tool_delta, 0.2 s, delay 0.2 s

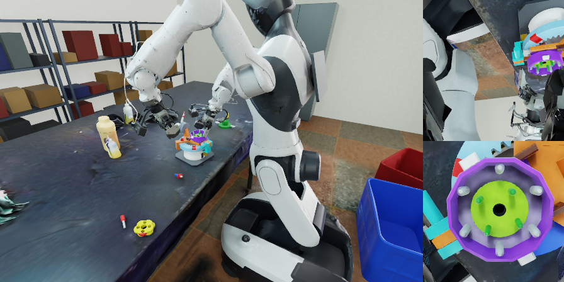R -65 525 1071, -49 85 -20, -37 1 93, 118. L -179 391 815, 28 94 20, -60 1 80, 91. Camera 684, 0 47 88, 100 0 0

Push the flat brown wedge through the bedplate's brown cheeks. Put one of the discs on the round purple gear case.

R500507461500498502460 L544475518499505503501
